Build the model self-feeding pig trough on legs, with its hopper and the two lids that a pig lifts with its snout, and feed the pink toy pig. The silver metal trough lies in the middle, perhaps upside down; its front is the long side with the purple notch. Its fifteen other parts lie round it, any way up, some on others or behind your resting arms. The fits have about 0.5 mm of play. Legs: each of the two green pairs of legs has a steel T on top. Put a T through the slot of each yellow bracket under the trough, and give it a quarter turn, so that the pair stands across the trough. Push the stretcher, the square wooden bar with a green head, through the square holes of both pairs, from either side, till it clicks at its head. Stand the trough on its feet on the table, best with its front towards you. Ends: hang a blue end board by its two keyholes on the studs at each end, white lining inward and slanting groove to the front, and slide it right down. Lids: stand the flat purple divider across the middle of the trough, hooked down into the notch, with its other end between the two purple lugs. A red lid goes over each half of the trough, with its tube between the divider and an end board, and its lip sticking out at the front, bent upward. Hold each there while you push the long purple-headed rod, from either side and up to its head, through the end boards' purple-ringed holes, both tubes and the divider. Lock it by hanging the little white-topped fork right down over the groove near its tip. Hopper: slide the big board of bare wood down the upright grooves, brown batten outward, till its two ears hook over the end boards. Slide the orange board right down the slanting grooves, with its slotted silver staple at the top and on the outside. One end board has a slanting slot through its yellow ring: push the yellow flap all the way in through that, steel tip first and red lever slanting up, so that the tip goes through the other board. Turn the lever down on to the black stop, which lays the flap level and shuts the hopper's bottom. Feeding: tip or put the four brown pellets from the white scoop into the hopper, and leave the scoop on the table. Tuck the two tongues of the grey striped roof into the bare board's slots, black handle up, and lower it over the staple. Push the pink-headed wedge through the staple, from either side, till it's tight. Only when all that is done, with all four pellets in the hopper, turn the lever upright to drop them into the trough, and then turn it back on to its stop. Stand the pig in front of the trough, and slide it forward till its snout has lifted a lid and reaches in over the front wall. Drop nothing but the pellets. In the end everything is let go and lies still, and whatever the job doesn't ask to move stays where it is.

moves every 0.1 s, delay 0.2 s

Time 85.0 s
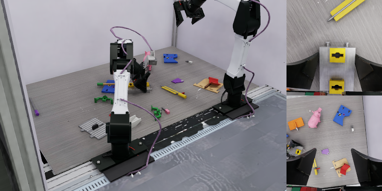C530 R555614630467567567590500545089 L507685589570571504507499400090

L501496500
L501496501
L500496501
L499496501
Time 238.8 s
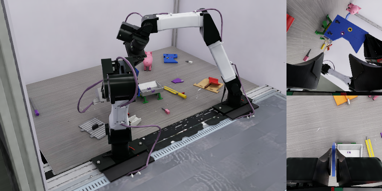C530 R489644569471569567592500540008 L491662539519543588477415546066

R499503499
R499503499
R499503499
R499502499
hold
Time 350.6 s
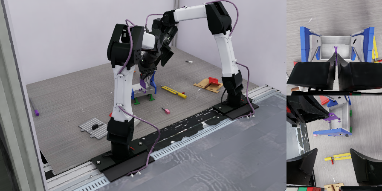C530 R518650580446562443464544582083 L498659563470572562590500543005

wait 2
L501502499
L502505498
L503505498
L503505499
L503504501500500500496
L502503502
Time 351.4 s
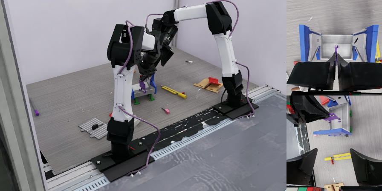C530 R518650580446562443464544582083 L498661562470573562590501543005

L502502502
L502502501
L502501501
L503501501
L502501501
L501501502
L501500501
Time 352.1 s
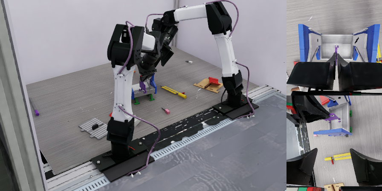C530 R518650580446562443464544582083 L498662562470573561590501543005

L501499501
L501498501
L501498501
L501498501
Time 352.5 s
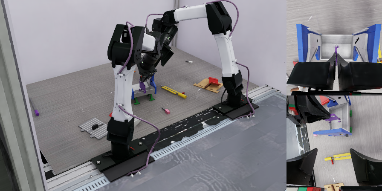C530 R518650580446562443464544582083 L498662562470573561590501543005

L501498501
L501498501
hold
hold
L500498501
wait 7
L500500500502499501496
L500502500
L500503500
L500503499
L499504498
L499505497
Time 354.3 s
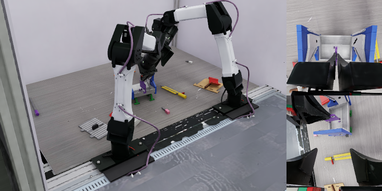C530 R518650580446562443464544582083 L498661563469572563590500544005

L499505497
L499505497
L499505496
L499504496
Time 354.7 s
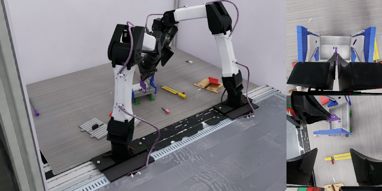C530 R518650580446562443464544582083 L498661563469571563590500544005

L500505498
L500506500
L500508501
L500507501
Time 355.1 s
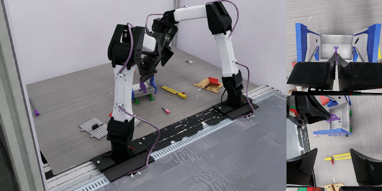C530 R518650580446562443464544582083 L498663562469572562590501544005

L500508501
L500508501
L500510501
L500511501
